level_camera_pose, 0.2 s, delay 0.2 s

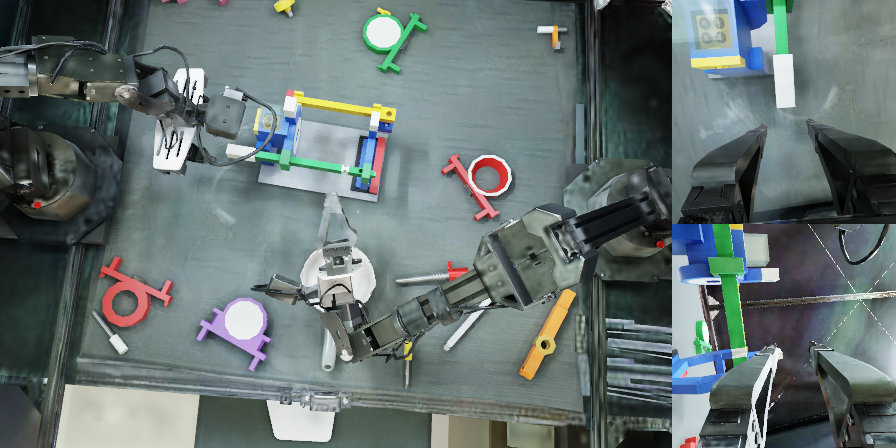R -4 869 240, -18 -27 95, -2 -96 -27, 28. L -188 909 336, 34 94 -7, -18 -1 -98, 34. Camera 1031, 0 97 23, 100 0 0
R499717310482473595498404473028 L453727334534594493482499402034

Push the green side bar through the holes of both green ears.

L455727334534594493483499401000
